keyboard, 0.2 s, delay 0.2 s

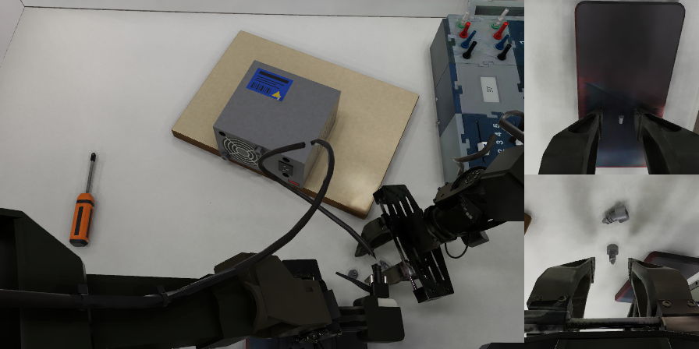R 130 630 170, -48 87 -12, 25 0 -97, 33. L 29 644 79, 3 100 1, -1 2 -100, 27. Camera 677, -3 89 45, 100 4 0

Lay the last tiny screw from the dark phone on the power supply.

R> x1 L> a5 f2 s3 j1
